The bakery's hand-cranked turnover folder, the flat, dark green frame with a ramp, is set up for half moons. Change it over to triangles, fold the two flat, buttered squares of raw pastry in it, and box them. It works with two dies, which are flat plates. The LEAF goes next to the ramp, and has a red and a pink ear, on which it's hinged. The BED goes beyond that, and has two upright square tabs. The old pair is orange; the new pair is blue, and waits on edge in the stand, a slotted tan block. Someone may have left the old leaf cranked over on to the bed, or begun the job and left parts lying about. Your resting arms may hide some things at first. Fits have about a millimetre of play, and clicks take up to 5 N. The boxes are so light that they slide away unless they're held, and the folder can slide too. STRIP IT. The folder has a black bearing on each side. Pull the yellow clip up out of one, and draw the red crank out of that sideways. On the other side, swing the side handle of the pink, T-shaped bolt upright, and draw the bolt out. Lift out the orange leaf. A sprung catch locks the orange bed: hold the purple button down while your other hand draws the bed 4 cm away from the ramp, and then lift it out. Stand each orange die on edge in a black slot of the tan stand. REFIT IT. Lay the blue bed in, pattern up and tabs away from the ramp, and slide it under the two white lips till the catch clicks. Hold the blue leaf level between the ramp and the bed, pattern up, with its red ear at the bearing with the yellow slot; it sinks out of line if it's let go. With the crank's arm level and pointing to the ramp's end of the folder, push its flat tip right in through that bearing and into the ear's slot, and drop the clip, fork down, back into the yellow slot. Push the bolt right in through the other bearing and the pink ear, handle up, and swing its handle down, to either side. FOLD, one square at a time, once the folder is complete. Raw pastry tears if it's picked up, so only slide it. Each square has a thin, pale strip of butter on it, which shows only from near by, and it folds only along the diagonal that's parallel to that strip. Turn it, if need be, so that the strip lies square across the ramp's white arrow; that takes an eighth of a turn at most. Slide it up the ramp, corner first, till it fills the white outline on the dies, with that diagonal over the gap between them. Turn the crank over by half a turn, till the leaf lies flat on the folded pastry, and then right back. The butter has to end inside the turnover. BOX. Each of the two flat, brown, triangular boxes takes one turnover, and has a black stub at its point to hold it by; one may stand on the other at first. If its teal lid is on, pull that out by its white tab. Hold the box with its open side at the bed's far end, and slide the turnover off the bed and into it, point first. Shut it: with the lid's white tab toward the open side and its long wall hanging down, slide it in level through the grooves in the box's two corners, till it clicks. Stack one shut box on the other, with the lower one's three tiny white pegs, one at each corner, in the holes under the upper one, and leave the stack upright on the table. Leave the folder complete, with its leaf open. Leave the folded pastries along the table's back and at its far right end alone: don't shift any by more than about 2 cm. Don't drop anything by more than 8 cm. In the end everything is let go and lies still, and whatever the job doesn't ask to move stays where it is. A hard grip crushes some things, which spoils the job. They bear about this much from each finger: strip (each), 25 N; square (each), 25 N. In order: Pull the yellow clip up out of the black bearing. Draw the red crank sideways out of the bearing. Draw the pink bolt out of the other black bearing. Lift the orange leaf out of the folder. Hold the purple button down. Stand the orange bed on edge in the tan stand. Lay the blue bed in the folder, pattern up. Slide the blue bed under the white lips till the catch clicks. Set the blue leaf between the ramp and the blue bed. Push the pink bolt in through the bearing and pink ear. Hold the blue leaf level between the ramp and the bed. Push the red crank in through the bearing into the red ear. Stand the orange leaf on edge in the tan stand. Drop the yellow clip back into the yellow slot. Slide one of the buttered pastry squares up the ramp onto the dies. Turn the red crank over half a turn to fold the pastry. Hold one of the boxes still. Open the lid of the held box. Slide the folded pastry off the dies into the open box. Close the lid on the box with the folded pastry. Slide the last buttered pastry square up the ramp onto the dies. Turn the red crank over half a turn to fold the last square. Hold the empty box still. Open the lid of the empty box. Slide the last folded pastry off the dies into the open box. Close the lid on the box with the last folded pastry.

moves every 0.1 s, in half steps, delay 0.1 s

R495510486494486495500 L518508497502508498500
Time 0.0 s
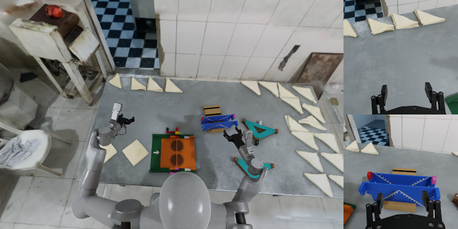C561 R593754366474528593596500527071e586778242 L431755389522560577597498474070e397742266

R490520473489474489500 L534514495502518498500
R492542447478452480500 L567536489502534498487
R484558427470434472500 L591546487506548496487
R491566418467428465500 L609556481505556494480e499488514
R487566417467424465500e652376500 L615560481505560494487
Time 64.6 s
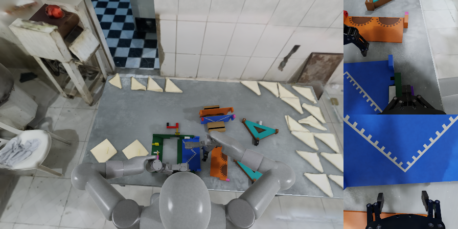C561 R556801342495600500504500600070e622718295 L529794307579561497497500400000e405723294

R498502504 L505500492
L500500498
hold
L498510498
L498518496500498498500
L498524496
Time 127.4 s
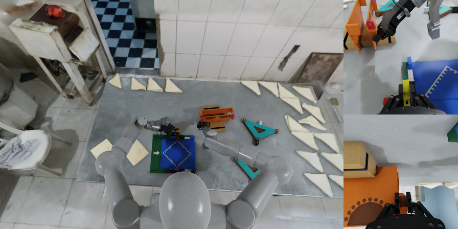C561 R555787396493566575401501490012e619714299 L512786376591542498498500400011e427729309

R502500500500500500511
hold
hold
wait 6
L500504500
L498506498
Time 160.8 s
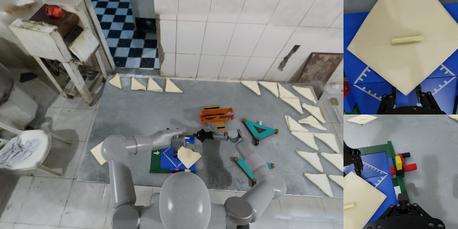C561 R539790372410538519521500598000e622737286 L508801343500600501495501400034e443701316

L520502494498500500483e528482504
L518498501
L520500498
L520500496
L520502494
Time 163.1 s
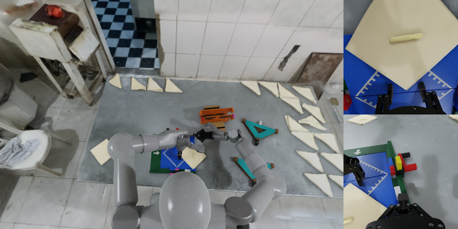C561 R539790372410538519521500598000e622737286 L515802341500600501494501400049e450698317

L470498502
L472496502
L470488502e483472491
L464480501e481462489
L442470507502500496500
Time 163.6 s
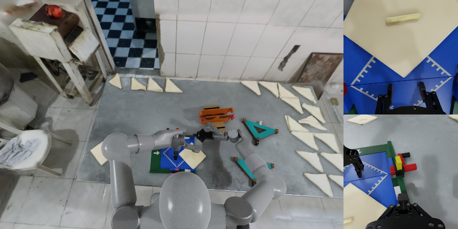C561 R539790372410538519521500598000e622737286 L507800341500600500495500400049e443694315

L426464504499500490500
L406470508500498474486
L396476508499496460486
L380482506496494454479
L378482506496494452486
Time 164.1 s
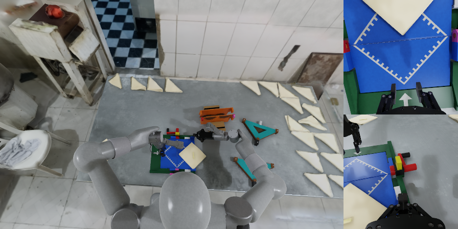C561 R539790372410538519521500598000e622737286 L487793343522597500495501400035e419689303

L396486504497494460485e390554403
L416490509500494470491e423556422
L454496504498496478493
L470498502499498488500
L488500501
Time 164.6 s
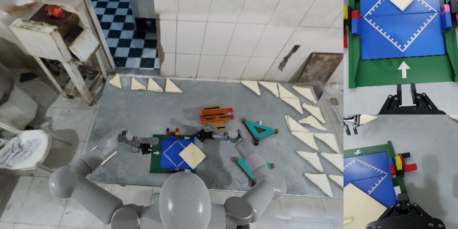C561 R539790372410538519521500598000e622737286 L467790344549587499498501400016e397698284

L494502500
hold
hold
R507500487499496488517
R514500475498494474517
R526494456498492450540
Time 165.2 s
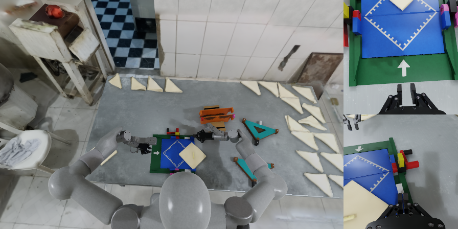C561 R540791370412544517520500598007e623735286 L466790344550587499498501400016e397698283

R535492437496488432540
R540488428496486426540
R540494427496486424529
R538508427496484422517
R534518427496484424507e477472544
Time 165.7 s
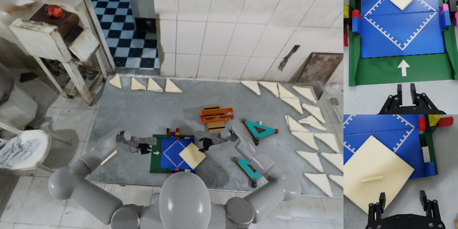C561 R551794352455589506509498600066e629722285 L466790344550587499498501400016e397698283

R521518440495486440500e470476549
R512516453496488454500
R510514473497492468500
R501512484499494482500
R502514496499496492500
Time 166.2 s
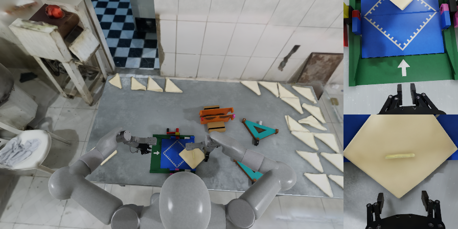C561 R558799340498600500500500600070e623717294 L466790344550587499498501400016e397698283

R500518498e493484511
R500512500e496482506
R502500504
R498496504
hold
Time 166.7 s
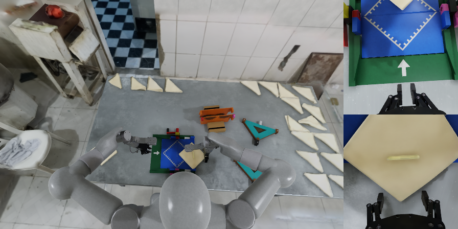C561 R558802339500600500498500600070e621715296 L466790344550587499498501400016e397698283

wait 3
R498506502
R498510502
R498512498
R496510496
R494508498e495490506
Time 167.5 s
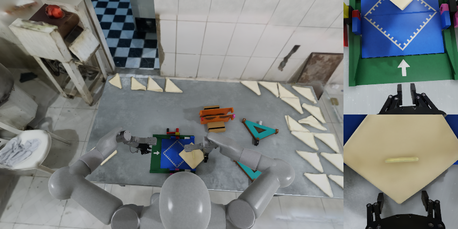C561 R557803340500600500498500600070e621715297 L466790344550587499498501400016e397698283

R490504499e493486509
R490498505
R492498505
R492500503
R488498501502502500500
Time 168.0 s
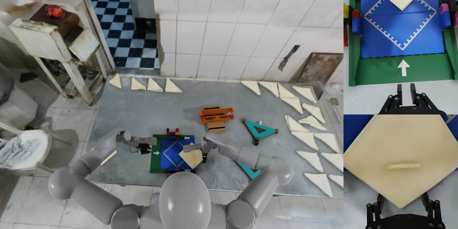C561 R555804339500600500498500600070e619714298 L466790344550587499498501400016e397698283

R486498501
R484498501e491490511
R484500501e489490511
R488498505500502500500
R486498503
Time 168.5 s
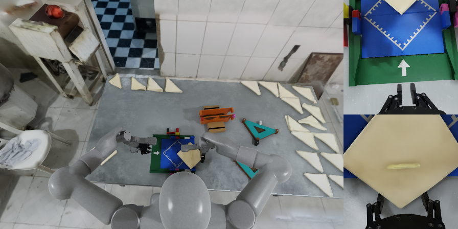C561 R552804339500600500500500600070e617713300 L466790344550587499498501400016e397698283

R484498503
R486498503
R486500503
R484500503
R484500501
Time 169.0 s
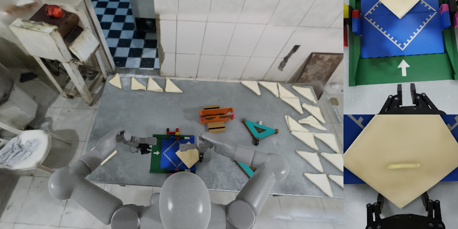C561 R549804340500600500500500600070e615713302 L466790344550587499498501400016e397698283

R486498501500502500500
R484498501e489490511
R484500503e489488511
R488498505
R486498503
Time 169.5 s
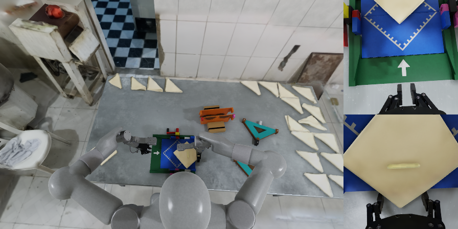C561 R546804340500600500501500600070e612713305 L466790344550587499498501400016e397698283

R486498503
R484498503
R484500503
R486500501
R486500501e489488509
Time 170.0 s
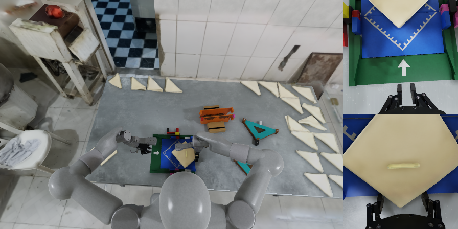C561 R543803341501600500501500600070e610713306 L466790344550587499498501400016e397698283

R484500501e487486509
R486498505
R486498503
R486498503
R484500503
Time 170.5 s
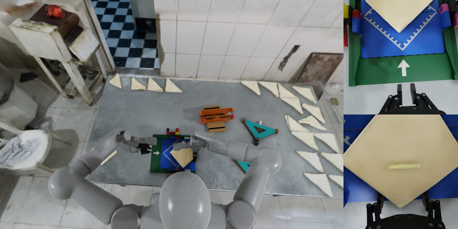C561 R540803341500600500501500600070e607711308 L466790344550587499498501400016e397698283

R484500503
R484500501e487488509
R484500501e487484509
R486498503
R484498503
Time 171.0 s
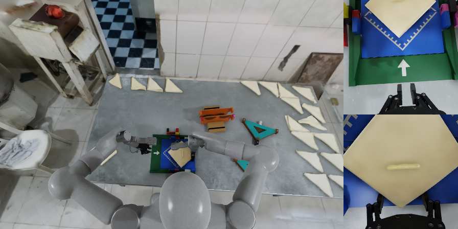C561 R536803342500600500502500600070e604710310 L466790344550587499498501400016e397698283

R486498503
R484498503
R484500501e485484507
R484500501e485480507
R486498503
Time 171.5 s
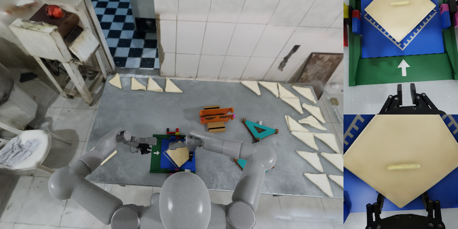C561 R533803342500600500502500600070e601709312 L466790344550587499498501400016e397698283

R484498503
R486500503
R484500503
R484500501e483480507
R488498501e485476507
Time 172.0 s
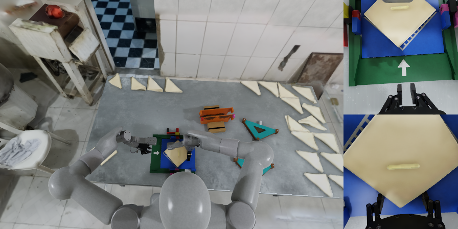C561 R530803342500600500502500600070e598708313 L466790344550587499498501400016e397698283

R494496502
hold
hold
hold
R506500502
R514500501
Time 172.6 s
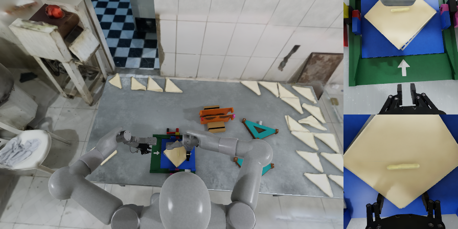C561 R529803342500600500501500600071e596705314 L466790344550587499498501400016e397698283

R514498501
R510494499
R506480500e500464498
R506468500e498452496
R505468510504498502500
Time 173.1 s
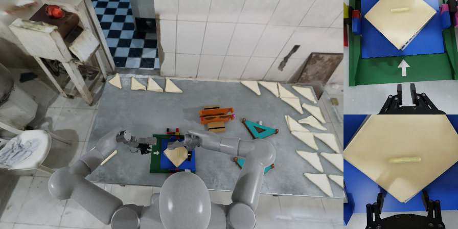C561 R531801342500600499502501600071e598702313 L466790344550587499498501400016e397699283

R502478506 Le496510496
R506486505501500508491 Le496512496
R505488510501502512491e521482486
R513482531503506534460e565496463
R516472551506508554465
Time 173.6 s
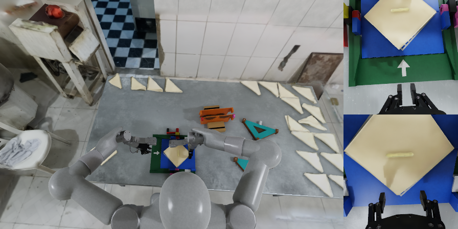C561 R531796344490600501501499600058e603698310 L466790344550586499497501400016e397700284

R532468568506516572460 L518502501501500508500
R532472574507518582465 L538506499501500516500
R540488577505520584475 L580512496500504528500
R540504573505518584491 L608514497501504538500
R537518561504514570500e510594479 L630516493502506544500
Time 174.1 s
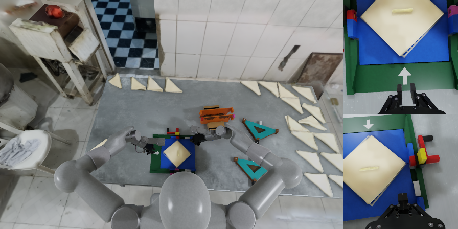C561 R534787363429569512513496599000e623708295 L475793344536593500499500400016e404698292

R532526548501512558500e488594497 L634520491502506546500
R516524527499508538500 L614518491501506538500e642510587
R511526511497504518500 L590514493500506528500e623512558
R502508506499500510500 L556510495499502518500
R500506502 L536504497501502510500
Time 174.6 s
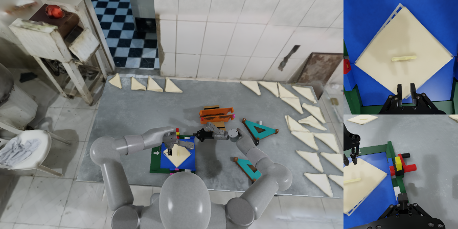C561 R539790372409538519520500598000e622724293 L501796343502600500496500400016e434696313

L514502499
L508502497
hold
hold
hold
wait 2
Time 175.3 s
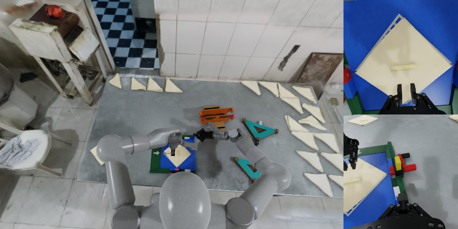C561 R539790372409537519520500598000e621725294 L504797343499600500496500400016e440696315

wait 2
L506510502
L514520503
L518522499
L516518499
L512512499e520492502
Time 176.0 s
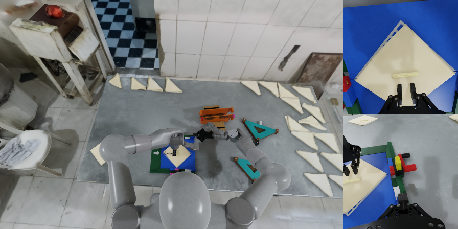C561 R539790372409537519520500598000e621725294 L506800343500600501496501400016e442699316

L510508499e520484502
L508502503
L512500503
L516498501
L518498501
